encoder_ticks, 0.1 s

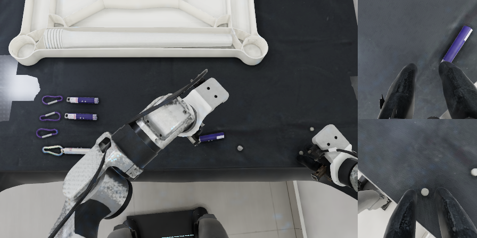R joints -17 -91 44 13 66 -2 31, 232 -314 18, 47 33 -82, 57 -82 0, 19. L joints -89 5 -43 37 -42 82 -10, 316 -73 57, 15 -27 -95, -83 -56 3, 26. Camera 149 -8 719, 26 -5 -96, -11 -99 3
1859,1009,2550,2194,2799,2028,2406,19,1035,2099,1562,2470,1572,2987,1938,26

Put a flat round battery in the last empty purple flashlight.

1859,1009,2550,2194,2799,2028,2406,19,1021,2121,1481,2442,1571,2936,1847,27
